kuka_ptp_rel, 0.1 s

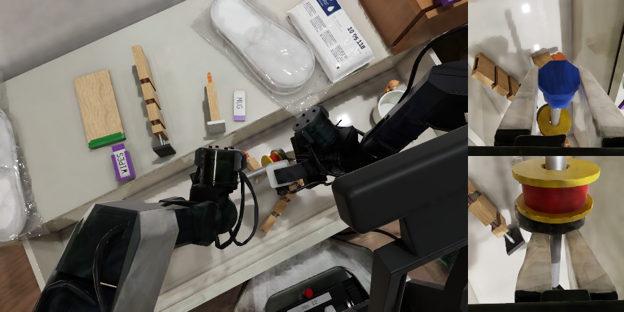R joints 39 124 -60 -27 -13 -65, 332 -47 -20, 31 28 -91, 95 -7 30, 14. L joints -36 108 -57 -7 28 -110, 328 134 32, 29 -3 -96, 95 -7 29, 34. Camera 251 119 762, 17 -7 -98, -40 -92 0

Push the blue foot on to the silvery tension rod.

R: GRIP(0.0)
L: PTP_REL {A1 -0.30, A2 0.47, A3 -1.49, A4 1.89, A5 0.52, A6 0.91}
L: GRIP(0.0)
